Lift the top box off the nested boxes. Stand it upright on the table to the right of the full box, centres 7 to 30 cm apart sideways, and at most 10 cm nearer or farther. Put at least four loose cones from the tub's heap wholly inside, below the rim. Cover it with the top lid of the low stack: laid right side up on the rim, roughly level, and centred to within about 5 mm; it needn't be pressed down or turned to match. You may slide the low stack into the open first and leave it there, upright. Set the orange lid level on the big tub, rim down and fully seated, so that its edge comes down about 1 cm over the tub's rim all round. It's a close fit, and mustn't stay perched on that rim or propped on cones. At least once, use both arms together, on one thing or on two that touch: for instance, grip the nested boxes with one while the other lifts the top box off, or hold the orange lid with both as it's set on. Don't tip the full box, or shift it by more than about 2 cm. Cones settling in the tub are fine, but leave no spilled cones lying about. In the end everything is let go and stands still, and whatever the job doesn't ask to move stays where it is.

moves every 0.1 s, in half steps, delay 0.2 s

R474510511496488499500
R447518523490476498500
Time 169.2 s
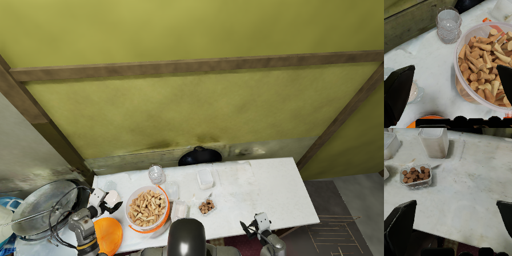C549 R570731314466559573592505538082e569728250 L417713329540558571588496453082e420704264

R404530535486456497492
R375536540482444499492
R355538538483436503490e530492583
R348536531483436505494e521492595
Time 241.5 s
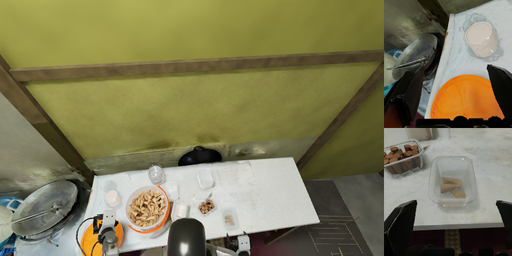C549 R559761305491548587600501510081e559709228 L398736313443545569579554530061e433719240

L493568383469508555500
L498586380464508554500
L508604390458516551494
L516616393452518548494
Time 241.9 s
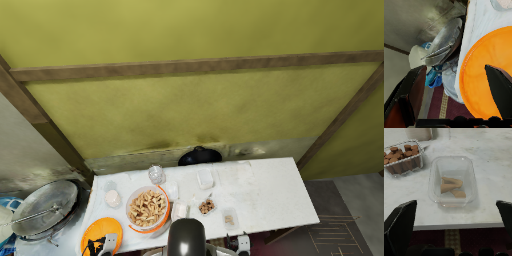C549 R559761305491548587600501510081e559709228 L394746291430533563558578523058e448716226

L523622409450520542494
L527622420448522537500
L522598437456518529500
L518576444462514519500
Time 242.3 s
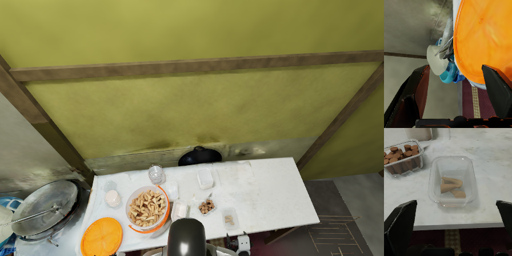C549 R559761305491548587600501510081e559709228 L396765278428527563535594500051e453719225

L510538457475508512500
L503516464482504507500
L498504469487500504500
L497500471489500502500
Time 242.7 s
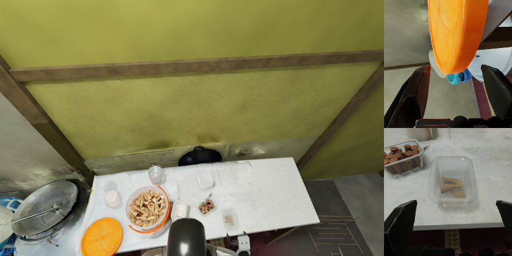C549 R559761305491548587600501510081e559709228 L399777274430529565524596484050e452725228

L497500471489498502500
L497500471492498501500e510492492
L498500479494498501500
L496498487
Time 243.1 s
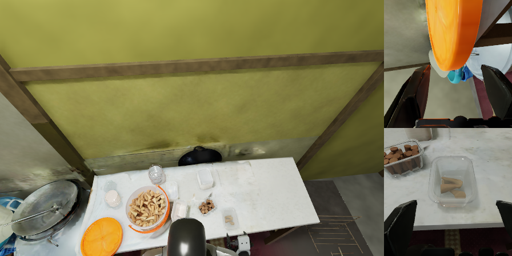C549 R559761305491548587600501510081e559709228 L399777273430530565523595481050e452724228

L498498491
L499500496
hold
hold
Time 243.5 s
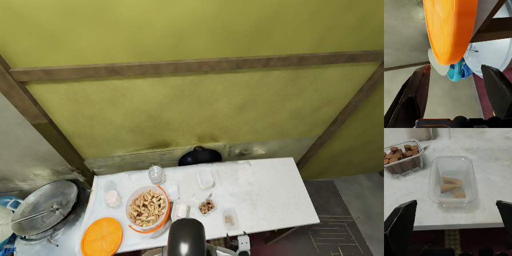C549 R559761305491548587600501510081e559709228 L399777271429531564523595479050e453724227

hold
L492510513510500510495
L481518525518500522495
L478522529520500524494
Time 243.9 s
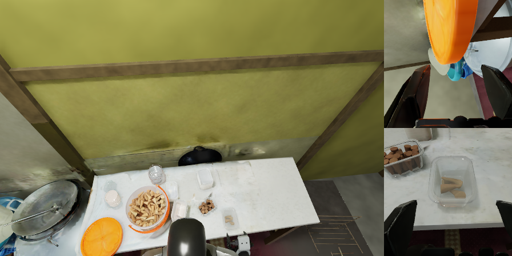C549 R559761305491548587600501510081e559709228 L399777271429530564522595480049e453725228

L482520521515500519500
L482510519510502514495
L484506519506502509500
L490504512503502505500
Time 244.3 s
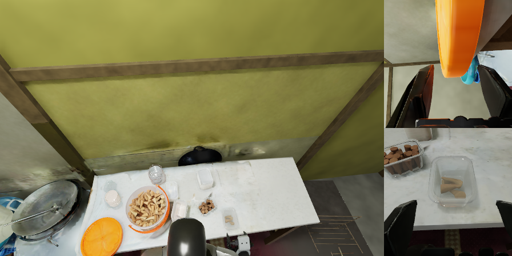C549 R559761305491548587600501510081e559709228 L395780277426513566510599492042e450733236

L497502506
L501502504500502502460
L501500504500502500460
L501500504500502500474
